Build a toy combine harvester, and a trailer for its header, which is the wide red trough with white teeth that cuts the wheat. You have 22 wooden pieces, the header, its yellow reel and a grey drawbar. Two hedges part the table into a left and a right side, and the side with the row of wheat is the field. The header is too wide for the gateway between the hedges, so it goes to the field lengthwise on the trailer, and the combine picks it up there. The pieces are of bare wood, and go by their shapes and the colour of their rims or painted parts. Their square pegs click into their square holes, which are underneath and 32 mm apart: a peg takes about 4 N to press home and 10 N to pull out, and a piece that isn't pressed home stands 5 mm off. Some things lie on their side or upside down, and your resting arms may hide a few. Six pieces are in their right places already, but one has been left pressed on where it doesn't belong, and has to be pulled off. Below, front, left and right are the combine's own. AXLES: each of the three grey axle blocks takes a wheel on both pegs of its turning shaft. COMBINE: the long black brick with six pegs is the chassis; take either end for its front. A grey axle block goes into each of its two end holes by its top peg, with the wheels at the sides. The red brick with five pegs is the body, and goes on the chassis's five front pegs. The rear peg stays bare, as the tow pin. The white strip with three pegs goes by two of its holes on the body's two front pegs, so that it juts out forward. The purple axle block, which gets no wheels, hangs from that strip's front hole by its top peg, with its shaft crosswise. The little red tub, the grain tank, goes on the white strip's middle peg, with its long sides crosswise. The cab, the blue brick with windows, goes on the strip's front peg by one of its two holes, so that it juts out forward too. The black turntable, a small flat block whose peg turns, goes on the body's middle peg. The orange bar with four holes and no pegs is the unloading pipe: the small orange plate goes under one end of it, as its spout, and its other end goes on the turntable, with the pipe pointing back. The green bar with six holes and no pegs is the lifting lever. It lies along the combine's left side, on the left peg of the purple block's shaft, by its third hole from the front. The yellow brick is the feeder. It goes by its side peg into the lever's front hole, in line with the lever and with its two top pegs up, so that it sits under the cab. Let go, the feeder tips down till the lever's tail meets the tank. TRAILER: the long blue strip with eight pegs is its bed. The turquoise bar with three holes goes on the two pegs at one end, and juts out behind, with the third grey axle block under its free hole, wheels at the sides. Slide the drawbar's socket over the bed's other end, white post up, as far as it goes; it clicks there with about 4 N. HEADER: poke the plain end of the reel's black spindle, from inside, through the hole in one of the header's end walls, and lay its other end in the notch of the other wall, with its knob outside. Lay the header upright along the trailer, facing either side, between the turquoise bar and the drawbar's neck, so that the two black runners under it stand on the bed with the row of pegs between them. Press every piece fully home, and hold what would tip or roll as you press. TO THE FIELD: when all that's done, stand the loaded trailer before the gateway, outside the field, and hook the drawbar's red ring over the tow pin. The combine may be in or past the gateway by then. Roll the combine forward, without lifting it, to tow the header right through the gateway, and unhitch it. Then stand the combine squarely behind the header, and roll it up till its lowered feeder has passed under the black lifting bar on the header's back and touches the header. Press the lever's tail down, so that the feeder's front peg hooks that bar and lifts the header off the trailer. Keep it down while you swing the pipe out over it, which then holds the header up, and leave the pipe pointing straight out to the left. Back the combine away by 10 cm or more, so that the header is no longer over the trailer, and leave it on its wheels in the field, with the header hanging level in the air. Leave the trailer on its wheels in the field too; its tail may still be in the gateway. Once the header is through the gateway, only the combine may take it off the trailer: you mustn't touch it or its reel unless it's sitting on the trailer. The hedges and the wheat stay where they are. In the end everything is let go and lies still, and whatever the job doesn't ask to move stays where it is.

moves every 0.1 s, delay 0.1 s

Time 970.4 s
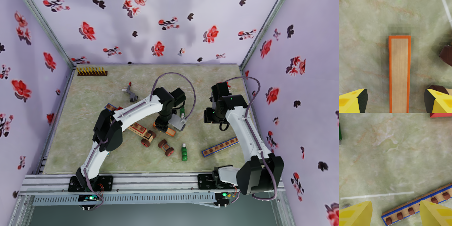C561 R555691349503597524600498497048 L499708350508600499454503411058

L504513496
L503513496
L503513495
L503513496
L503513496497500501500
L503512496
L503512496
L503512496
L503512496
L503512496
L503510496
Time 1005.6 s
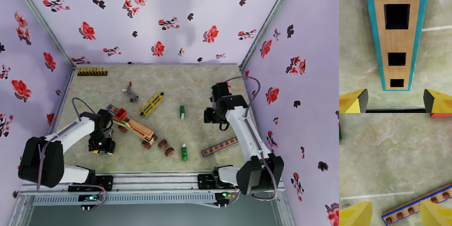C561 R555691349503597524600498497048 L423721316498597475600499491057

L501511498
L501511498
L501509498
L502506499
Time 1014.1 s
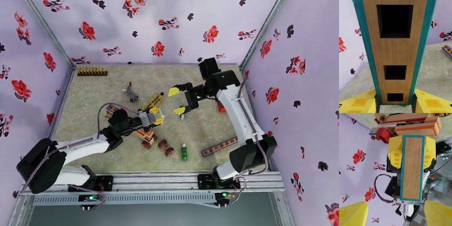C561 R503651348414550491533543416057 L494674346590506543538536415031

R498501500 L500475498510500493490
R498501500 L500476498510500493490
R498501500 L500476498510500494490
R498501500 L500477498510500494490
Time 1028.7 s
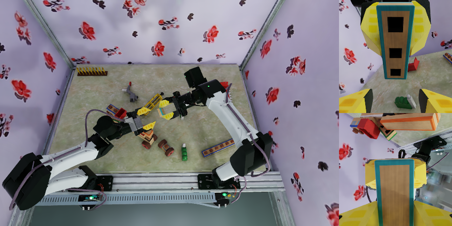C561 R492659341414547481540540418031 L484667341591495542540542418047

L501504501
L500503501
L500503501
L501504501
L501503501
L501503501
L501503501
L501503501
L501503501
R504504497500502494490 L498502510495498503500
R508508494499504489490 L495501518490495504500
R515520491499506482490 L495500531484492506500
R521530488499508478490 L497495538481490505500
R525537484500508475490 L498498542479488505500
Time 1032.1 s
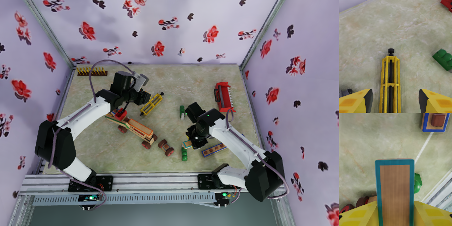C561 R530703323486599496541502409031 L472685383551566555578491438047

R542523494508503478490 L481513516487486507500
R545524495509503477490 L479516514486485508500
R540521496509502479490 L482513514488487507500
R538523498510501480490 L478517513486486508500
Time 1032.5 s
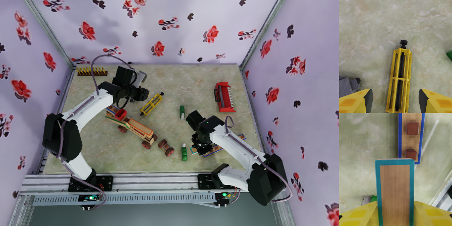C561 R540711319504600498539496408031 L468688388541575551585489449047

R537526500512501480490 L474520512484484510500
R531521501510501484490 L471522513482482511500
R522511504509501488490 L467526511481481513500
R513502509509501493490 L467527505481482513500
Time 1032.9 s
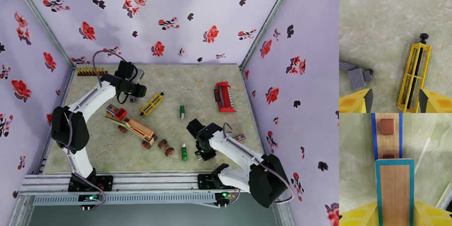C561 R548718316518598501539494408031 L461694394526586543593489465047

R511501507508501494490 L469525501483484512500
R512501505507501494490 L472521498485486511500
R512501504506501494490 L480514498489489509500
R512501503506500494490 L484512499492491507500
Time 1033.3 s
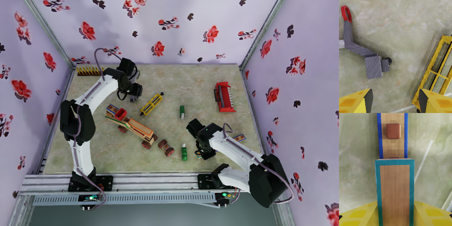C561 R548718317518598503538496408031 L455700395515593534597493477047

R512501503506500494490 L486512499493493507500
R512501503506500494490 L487512500494494506500
R512502502505500494490 L487512502495494506500
R512502502505500494490 L488511501495494505500
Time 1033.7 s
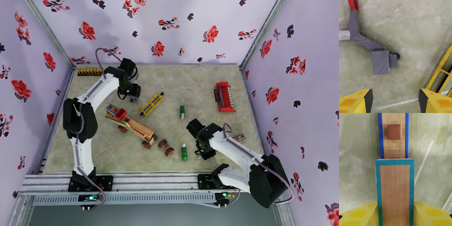C561 R548718318518598503539496408031 L452703394510595529598496482047

R512502502505500494490 L489510502496495505500
R512502502505500494490 L489510503496495505500
R512502502505500494490 L490508502496495505500
R510501502505501495490 L492506502497496505500
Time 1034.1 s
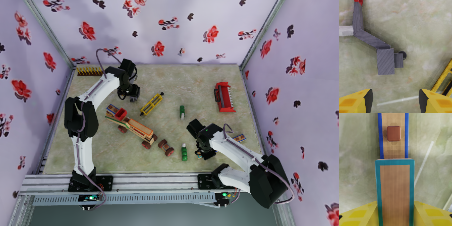C561 R549718318519598504539496408031 L451706394507596526599497485047

R507500502504501496490 L493504501498497504500
R504500502502501497490 L494503501498497504500
R503500502 L494503501498497503500
R503500501 L494503501498498503500
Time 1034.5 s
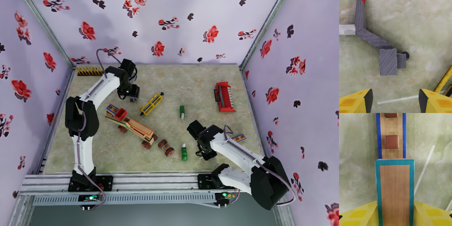C561 R550718318522597507538498408031 L450706395506596526599498486047

R502500501 L495503501498498503500
R502500501 L495503501498498503500
R502500501 L495503501498498503500
R502500501 L495503501499498503500
R502500501 L495503501499498503500
R502500501 L495503501499498503500
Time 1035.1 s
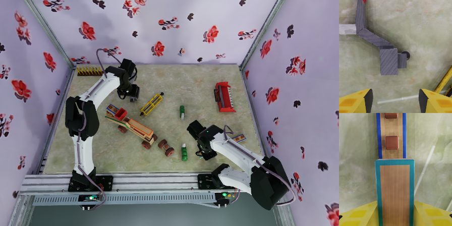C561 R550718318522597507538498407031 L450706395505597526599498486047

L496503501499498503500
L496503501498498503500
L496503501498498502500
L497503500
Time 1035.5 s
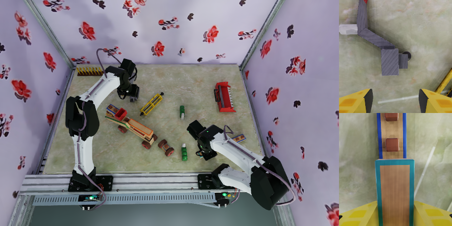C561 R551718318523597508538498407031 L450706395505597525599499486047

L496503499
L496502500
L496503500
L496502500
L497502500
L497502500
L497502500
L497502500
L497502500
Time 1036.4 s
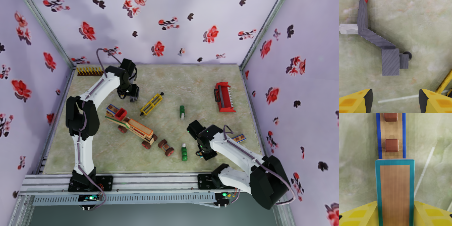C561 R551718318523597507538498407031 L450706395505597525599499487047

R499501501498499499490 L497502500
R497501502496499497490 L498502500
R496501503495499496490 L498501500
R494499505495499496490
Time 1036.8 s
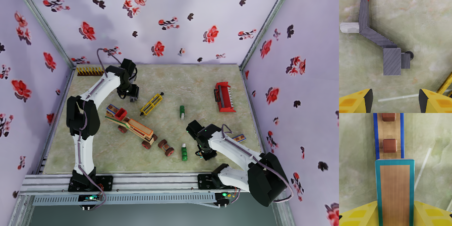C561 R551719318527596503538493408031 L449707395503597524599500488047

R496498503497500498490
R498497501
R499497500
R499497500
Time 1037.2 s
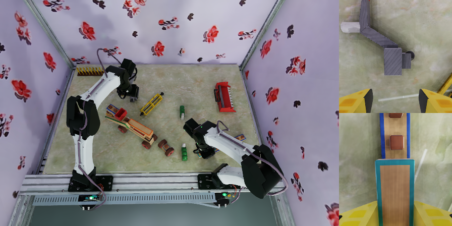C561 R549720319528596501538490408031 L449707395503597524599500488047

R499497500
R500497499
R500497499
R500498499
R500498498
R500498498
R500498498
R500498499
R501498498
R501498498
R501498498
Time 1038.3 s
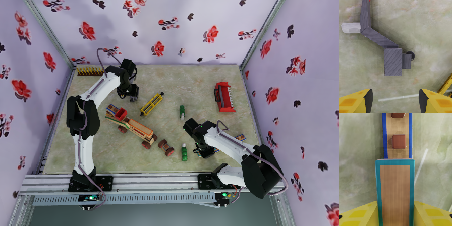C561 R549719320528596502538491408031 L449707395503597524599500488047

R501498498
R501498497
R500499497499498499490
R500499497
R501499497
R502499497
R502499497
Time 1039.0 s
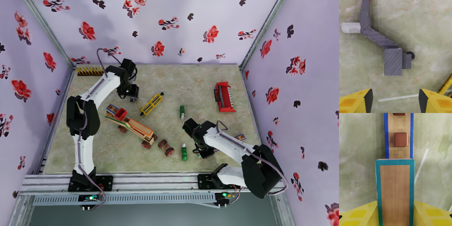C561 R549719320528596502539491408031 L449707395503597524599500488047

R502499497
R502499497
R502499497
R503499497
R503499498
R503499498
R503499498
R503499498
R503499498
R503499498
R502499498499501500490
R502499499
hold
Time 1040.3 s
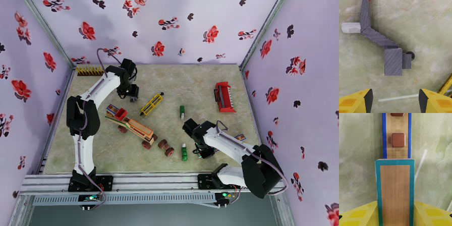C561 R549719319528596502539490408031 L449707395503597524599500488047

hold
hold
R501499500500501500490
R502499500500502500490
R501500501
R501500501
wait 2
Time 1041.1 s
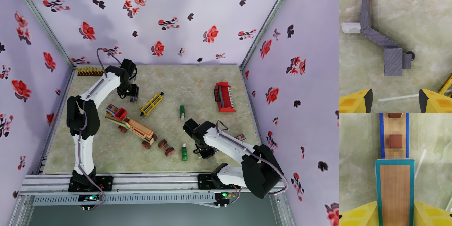C561 R549719319529596501538489408031 L449707395503597524599500488047

R500502501
R500503501
R500505501
R500507501
R500508500
R499508500
R500508499
R502508497
R503508495499501500490
R503507495
R503505495
R503505494
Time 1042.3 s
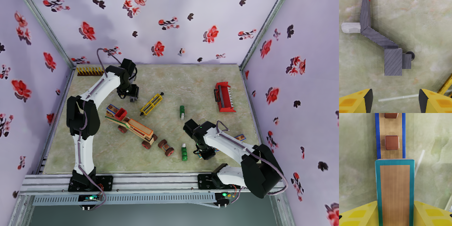C561 R550720318530596500538488408031 L449707395503597524599500488047

R504504494
R504504494499501500490
R504504494
R504504494
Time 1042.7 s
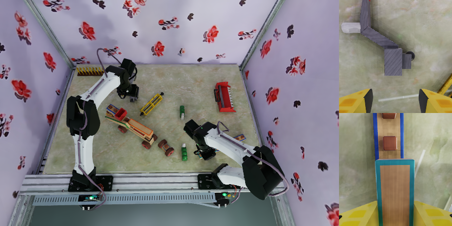C561 R550720318529596500538489408031 L449707395503597524599500488047

R503505495501501501490
R502505496502501503490
R500506498504501504490
R498507501505501505490
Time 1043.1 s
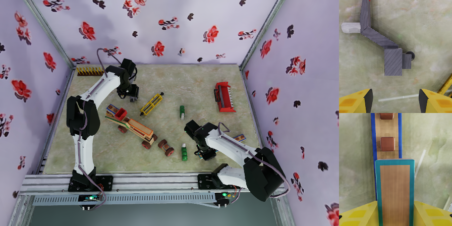C561 R551720317528596501538490408031 L449707395503597524599500488047

R495508505506501506490
R493508508507500506490
R493507508506500505490
R493507507504500504490
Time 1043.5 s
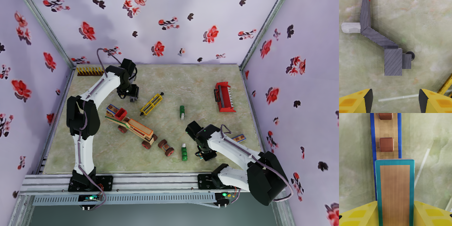C561 R551720317526596505538494408031 L449707395503597524599500488047

R494507505503501504490
R494507505503501503490
R494507505503500503490
R494507505503500503490
R494507505503500503490
R494507505503500503490
R494507505503500503490
R494507505503500503490
R495507505503500503490
R496507504503501503490
R496507504503501503490
R495507504502500503490
R495507504502500503490
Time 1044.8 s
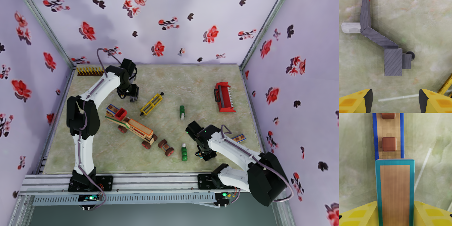C561 R551720318525597505538495408031 L449707395503597524599500488048

R495507504502500503490
R495507504502500503490
R495506504502500503490
R495507504502500503490
R495507504502500503490
R496502503
R497498502501500501490
R498492502500500500490
R498487502499500499490
R496484504496500497490
R496483504493499495490
R499489500492500495490
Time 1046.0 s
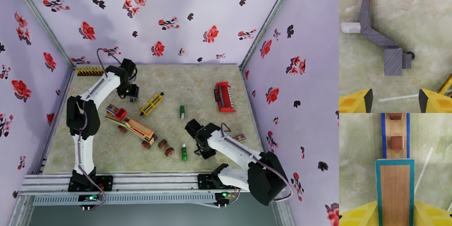C561 R549717320525597505538495408031 L449707395503597524599500488048

R502493496494500496490
R504495494496500497490
R503495494496500498490
R503495495497500498490
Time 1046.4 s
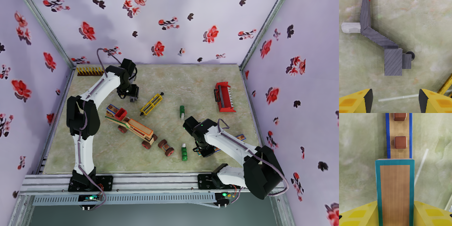C561 R549716320528596502538491408031 L449707395503597524599500488048

R502495496497500498490
R502495496497500498490
R502495496497500498490
R502495497
R501495497
R501495497
R501495497
R502495497
R502495497
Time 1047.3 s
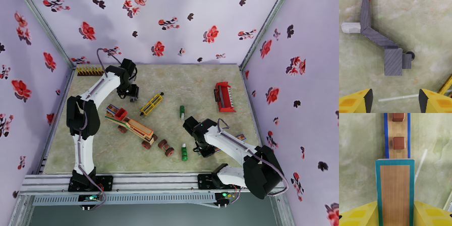C561 R549716320528596501538490408031 L449707395503597524599500488048

R502496497
R502497497
R501497497
R501498498
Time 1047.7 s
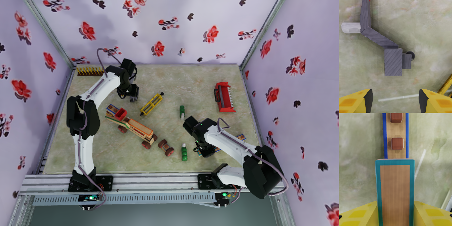C561 R549715320529596501538489408031 L449707395503597524599500488048

hold
R500502499
R500504499
R500507499
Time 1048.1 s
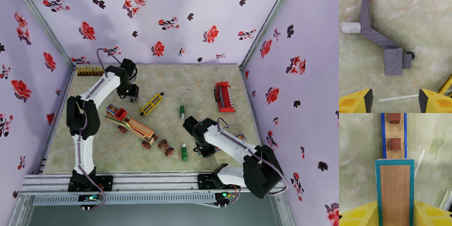C561 R549715319530596500537488408031 L449707395503597524599500488048

R500510499
R500510499
R500511500
R499512501
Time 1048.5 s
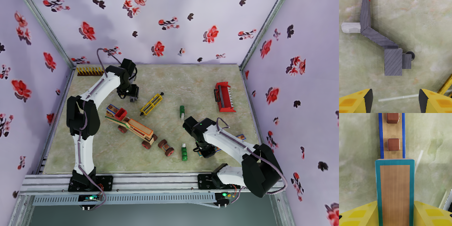C561 R550716319531595498537486408031 L449707395503597524599500488048

R498511501
R498509501
R498508502
R498507501
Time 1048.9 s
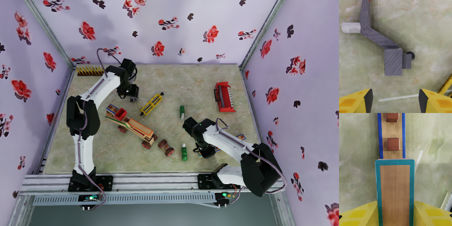C561 R550717319531595498537486408031 L449707395503597524599500488048

R499507501
R499507501
R499507501
R499507501
R499507501
R499507501
R499505501
